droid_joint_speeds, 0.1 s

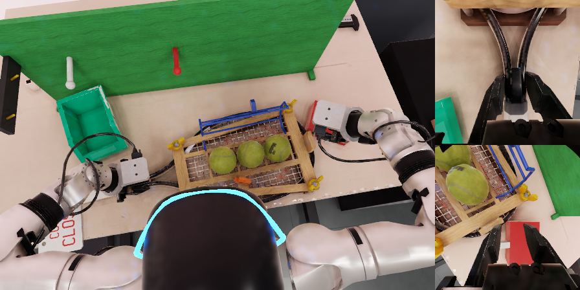R joints -56 -103 71 0 45 1 45, 275 -272 97, 40 35 -85, 89 -37 26, 37. L joints -53 91 -75 -21 -39 15 -39, 201 164 22, 6 -49 -87, -99 -13 0, 30. Camera 59 -4 692, 31 -4 -95, -11 -99 0

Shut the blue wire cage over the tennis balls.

[-0.22, 0.18, -0.13, 0.08, -0.53, -0.21, 0.36, 0.55, 0.00, 0.00, 0.00, 0.00, 0.00, 0.00, 0.00, 1.00]
